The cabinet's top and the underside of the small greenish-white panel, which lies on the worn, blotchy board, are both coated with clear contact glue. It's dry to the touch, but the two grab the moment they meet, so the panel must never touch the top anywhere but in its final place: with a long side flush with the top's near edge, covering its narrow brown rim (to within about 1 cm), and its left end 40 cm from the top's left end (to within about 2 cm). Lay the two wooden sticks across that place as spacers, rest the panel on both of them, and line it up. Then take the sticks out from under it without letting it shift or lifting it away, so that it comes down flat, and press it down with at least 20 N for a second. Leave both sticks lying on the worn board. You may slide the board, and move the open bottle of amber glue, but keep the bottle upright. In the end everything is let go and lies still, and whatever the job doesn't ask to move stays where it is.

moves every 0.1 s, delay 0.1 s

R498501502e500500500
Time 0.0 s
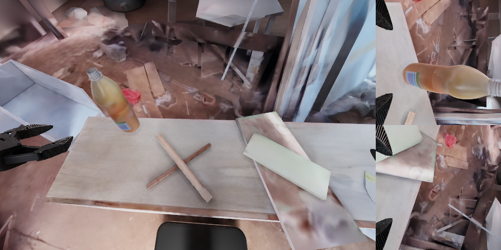C556 R620595294474559577595499532095e581586192 L402594312537556574590499456095e414581195

R492502508e499500501
R482504517501499501500e498501503
R472506526502498501500e497501504
R463508532502497502500e496502505
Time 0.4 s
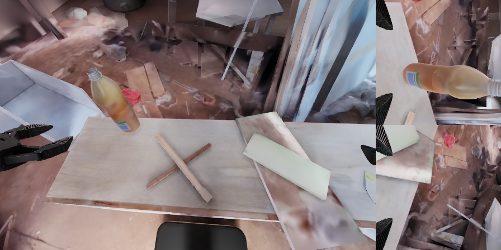C556 R615596300474557578595499532095e580586193 L402594312537556574590499456095e414581195

R452510535502496503500e495502506
R442512536501496503500e494502507
R432515534500496503500e493502507
R423516531500495503500e492503506
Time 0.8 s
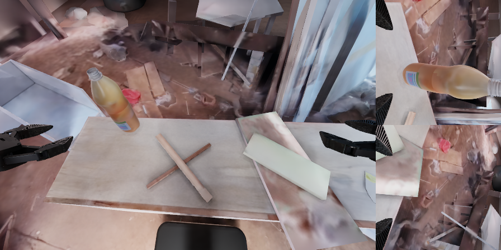C556 R594601315470555578594502535095e578587195 L402594312537556574590499456095e414581195

R416518525499494503500e491503506
R410520517498494502500e491503506
R406520508497494502500e490502505
R404520497496493501500e490502505
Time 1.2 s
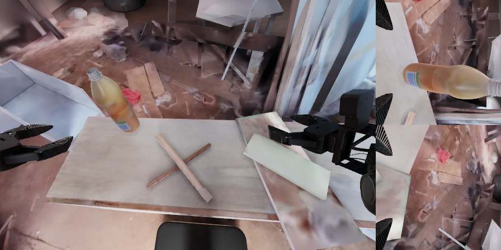C556 R560610323464556574591505541095e575588197 L402594312537556574590499456095e414581195

R405520488495492500500e490502505
R407519479495492499500e490502504
R413517471495491497500e490502503
R419515464495491496500e491501502
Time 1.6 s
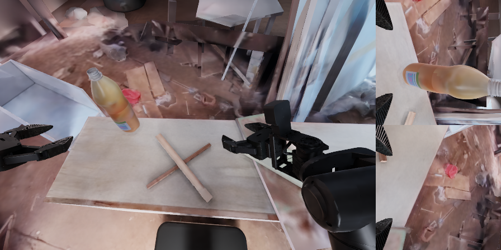C556 R525618316459563566587506549095e571589198 L402594312537556574590499456095e414581195

R427512461497491496500e492501501
R436510459497491496500e493501499
R447510459497492495500e494501499
R457506464499493496500e495500499
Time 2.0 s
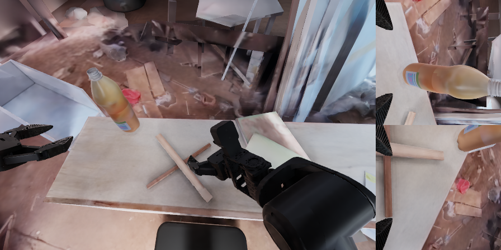C556 R498623299457569558581502558095e568589198 L402594312537556574590499456095e414581195

R466504469499494497500e497500498
R477504475499495497500e498500499
R486501485500497498500e499500500
R494499494e499500500
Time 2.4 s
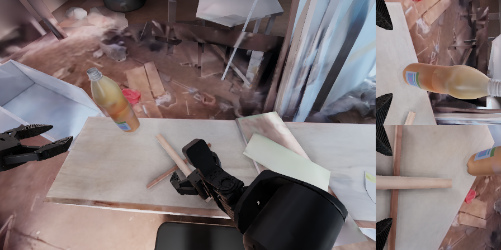C556 R490625291456571556578500562095e567589198 L402594312537556574590499456095e414581195

R499500498
hold
hold
hold
R499508500500499500460
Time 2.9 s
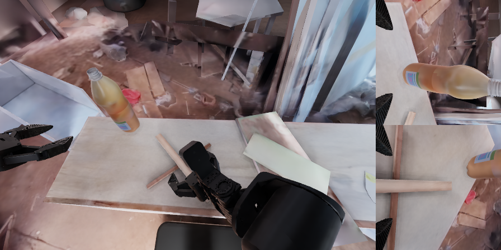C556 R490624291456570556578500562095e567589198 L402594312537556574590499456095e414581195

R499516500500499500460
R501523498499500499460
R500524497499500500474
R500522498499500500489e511499501
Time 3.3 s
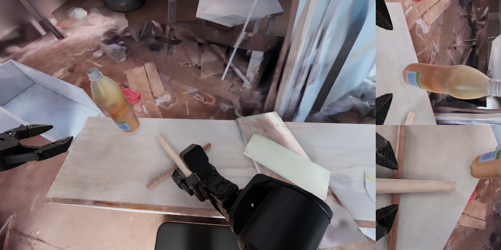C556 R489631291455570556578500563053e569589197 L402594312537556574590499456095e414581195

R501521498e512499504
R502512501500500499460
R501504500500500499460
R500500500500500500460
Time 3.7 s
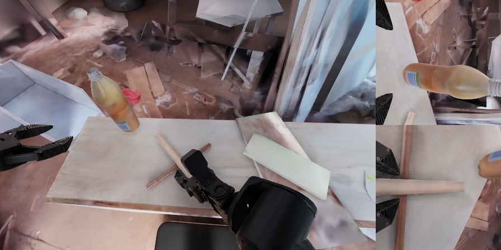C556 R489636291456571555578500563027e572589197 L402594312537556574590499456095e414581195

R500500500500500500475
R500500501500500500475
R500500501500500500475
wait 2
R500491500
R500482500
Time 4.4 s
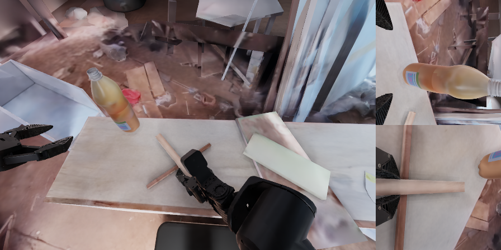C556 R489636290456571554578500563027e571589198 L402594312537556574590499456095e414581195

R499477502
R499478503
R499487502
R499493503e503500505
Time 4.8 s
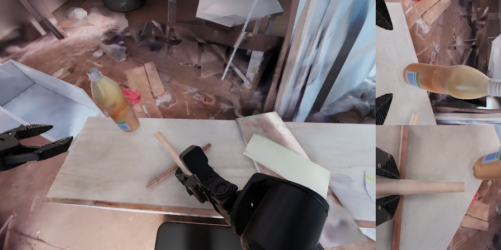C556 R489628290456571555578500563027e570589199 L402594312537556574590499456095e414581195

Re505500504
R502500503
hold
hold
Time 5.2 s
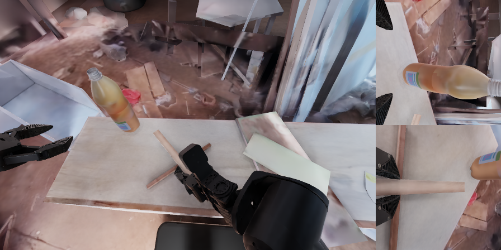C556 R489628291456571555578500563027e571589200 L402594312537556574590499456095e414581195

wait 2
R500499501e503500500
R501498502502502501490e505499499
R503496506505504501490e508499497
R505497505505506501490e510498495
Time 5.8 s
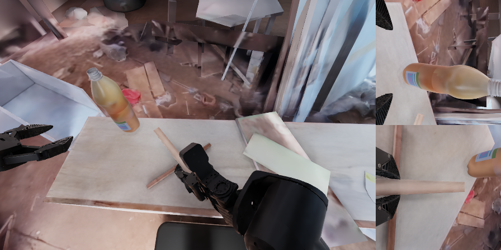C556 R490626293457568559580499560027e572588200 L402594312537556574590499456095e414581195

R506497503504509502490e512498495
R511496503504512502490e514497494
R517498502503514502490e516496493
R522501500501516503490e517495493
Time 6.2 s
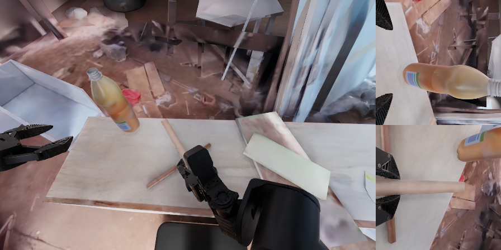C556 R494624296466562571589498545027e578587198 L402594312537556574590499456095e414581195

R529505496499518502490e518495492
R534508492497519501490e517494492
R537512488495519501490e517494493
R538514485494519500490e516494494
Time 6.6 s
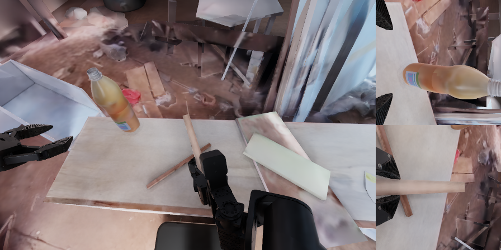C556 R508625295485563576598502518027e584585195 L402594312537556574590499456095e414581195

R537516483493517498490e513495495
R531515483493514498490e510496496
R524512485494511499490e508496497
R514508489496507499490e505498497
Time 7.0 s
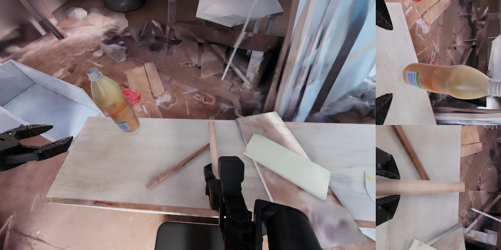C556 R521630289502569572600501496027e588584194 L402594312537556574590499456095e414581195

R505504494498502499490e502499498
R500502496
R500502497
R499501498
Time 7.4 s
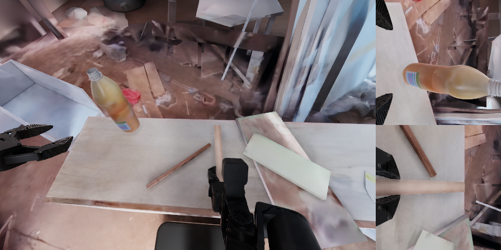C556 R523631288504570571600500494027e589583193 L402594312537556574590499456095e414581194

hold
hold
R500509499 L512504498499502501460
R500516499 L524508496499504501460
R501518498 L533511494499506501460
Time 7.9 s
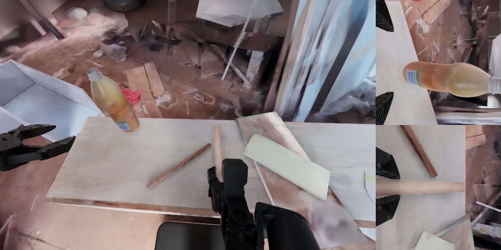C556 R522634288504570571600500494027e589583193 L406595311538557573589499454076e415582193

R501515498 L535512493498506501470
R501514499 L536512492498506501486
R501509499 L524508495499504501493
R500505499 L524509495499504501500e497495490
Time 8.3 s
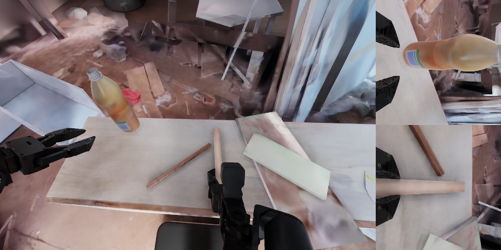C556 R523639288504571571600500494027e589583192 L418600308542559569585500448047e417581189

R499503500 L530510494499505502500e496494489
R499503499 L537512491498507502500
L526509494498505501500
R500501500500500500522 L526509495498505501500
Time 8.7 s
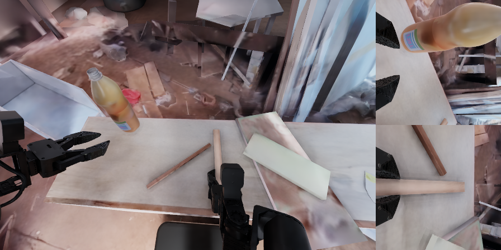C556 R523639287504571571600500494027e589583192 L430603306546561565582500442046e417580186

R500501500500500500522 L530510494498505501500
R500501500500500500520 L537511492498506501500
R500500500500500500509 L526508494499504501500
R500495500 L527508494499505501500e494496497
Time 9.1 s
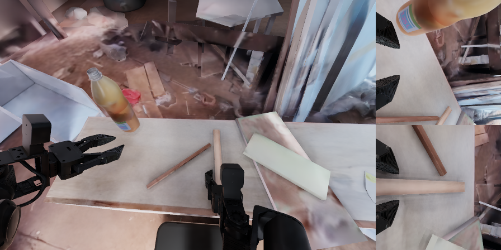C556 R523639288504571571600500494047e589583192 L441607304549563561578500437046e417580185

R500489500 L530511494499506501500e492496499
R501485500 L537512492498507501500
R502489501 L526508494498505501500
R505486501501500500540 L527507494499505501500
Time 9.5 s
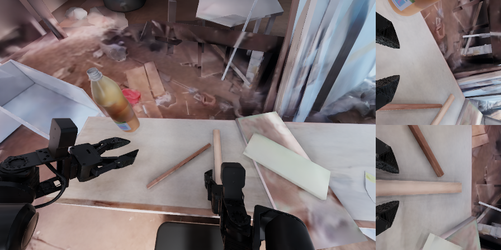C556 R522635287504571571600500494047e589583192 L453611302552565556573500432046e416579185

R509481501500500500540e503498495 L530509495499505502500
R511478501500500500539e503498494 L538511493498506501500
R508485500500501500521 L527507495499505500500
R506490500500501500510 L526508495499505500500
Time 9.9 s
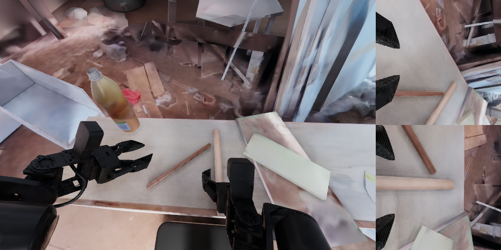C556 R525628287504571571600500494093e590582191 L465615299555567551568500427046e415580188

R507491499 L529511495499505502500
R508489500 L536513494498507502500
R506493500 L526509495499505501500
R503497501e496501494 L521510497499504501500
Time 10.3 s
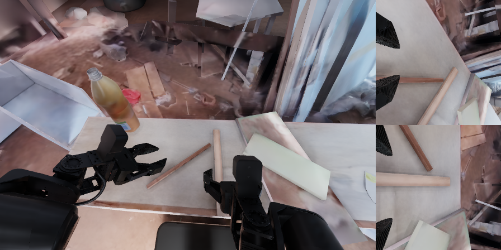C556 R527625287504571571600501494095e591582190 L475618297556568546563501422045e415581191

Re493502492 L520513498499504501500
L520512498499504501500
L516510498499504501500
L513508498500503500500
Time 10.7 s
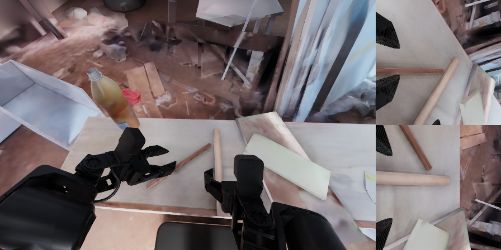C556 R528625287504571570600500494095e590582189 L482623296558570542559500419045e416582194

L510507500500502500500
L508507499
Re494501493 L506505500500501501500
Re493501492 L505504500
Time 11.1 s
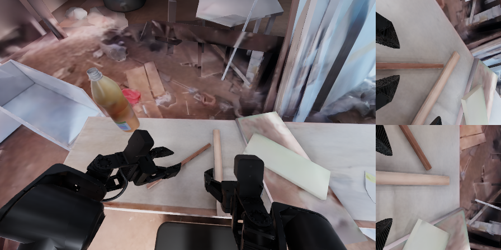C556 R528625287504571571600500494095e589582189 L486626296558570541557500418045e416583195

L504504500500501500500
L504504500
L505504500499501500500
L505503500
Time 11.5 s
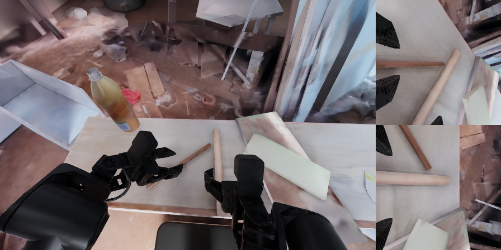C556 R528625287504571571600500494095e588583188 L487627296559570540556500417045e417583196

L503502500
hold
hold
hold
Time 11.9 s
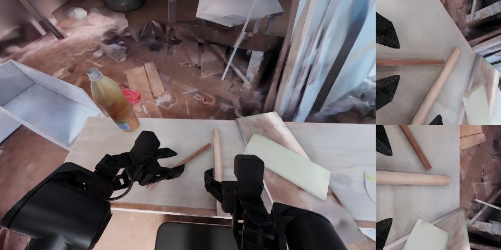C556 R528625287504571571600500494095e588583187 L488627296559571539556500417045e417583197

hold
L500507500500501500488
L500515499500501500488
L499520498500500501491
L500521497
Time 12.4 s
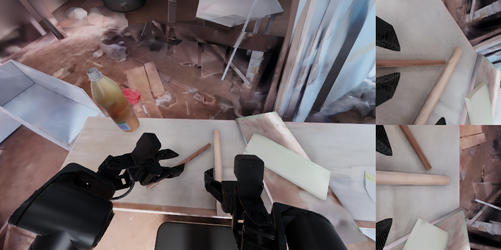C556 R528625287504571571600500494095e588583187 L488632296559570540555501417035e417583196

L501520497
L500518497
L500511498
L501505498499500499466
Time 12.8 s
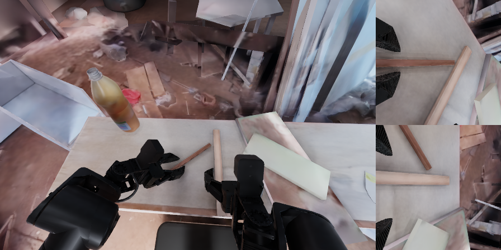C556 R528625287504571571600500494095e588583187 L488638296558571540556501417034e418583194

L501501499499500499466
L500500499500500500475
L500500499500500500489
L500501499500500500489
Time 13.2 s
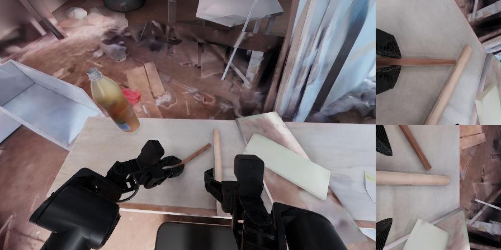C556 R528625287504571571600500494095e588583187 L488638296559570540555500417012e418583194

L500501500500500500489
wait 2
L500494500
L499488500
L500484501
L500485502
L500490502
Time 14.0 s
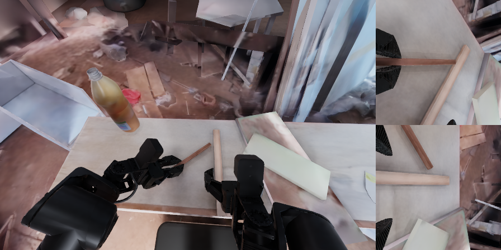C556 R528625287504571571600500494095e588583187 L488634295559571539556500417012e418583195

L500495502
L499498502
L499498502
L500498501
hold
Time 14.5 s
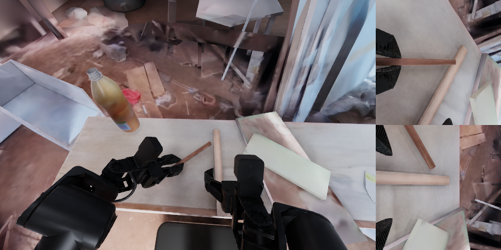C556 R528625287504571571600500494095e588583187 L488633295559571539556500417012e418583195

hold
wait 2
L497500500500494500490
L494500500500487500490
L493501497499483499490
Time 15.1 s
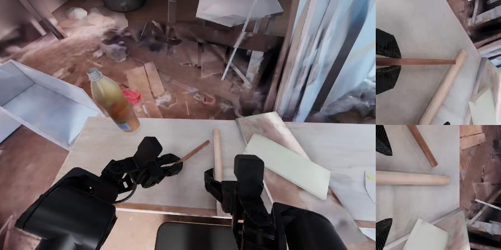C556 R528625287504571571600500494095e588583187 L486633296555571545563501422012e421583192

L493501496499482499490
L492501496499481499490
L493501495499481499490
L493501495499481499490e524496479
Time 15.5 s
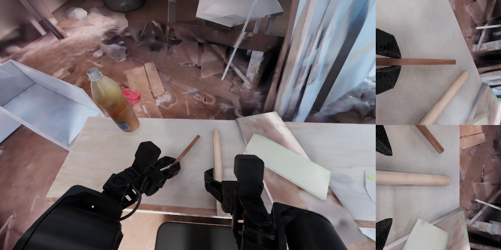C556 R528625287504571571600500494095e588583187 L482633296540571558581501442012e432584182

L494501495499481499490e521495482
L494501495500482499490
L496501495500482499490
L494502495499481499490
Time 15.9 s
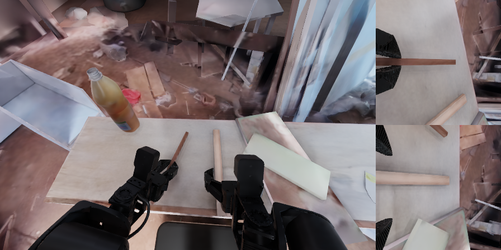C556 R528625287504571571600500494095e588583187 L478633295523571567594501466012e442582175

L495501496499481499490e509496492
L493502496499482499490
L492503496500482499490
L495510497500487500490
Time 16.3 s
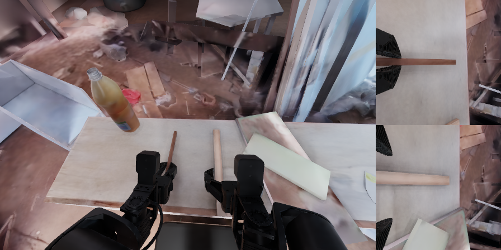C556 R528625287504571571600500494095e588583187 L475633295504570571600500494012e446581172

L499517496499494500490
L501514497e489501502
L501508498e484502504
L499503500500500500522
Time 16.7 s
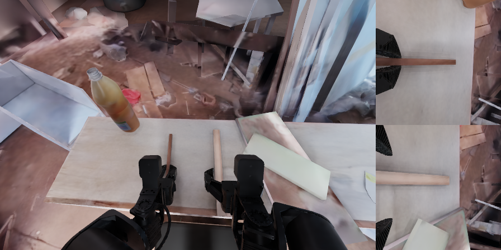C556 R528625287504571571600500494095e588583187 L474638294500571571600500499012e445581172

L501501500500500500522
L501501500500500500519
L501501499500500500508
hold
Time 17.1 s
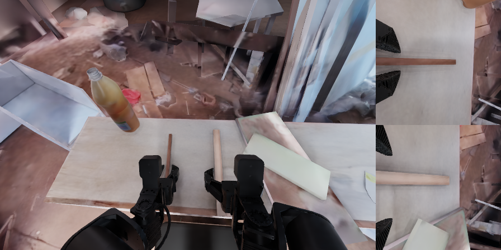C556 R528625287504571571600500494095e588583187 L474638294500571571600500499032e443581173

hold
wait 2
L499489500
L498478500
L490471498502508499467e465496500
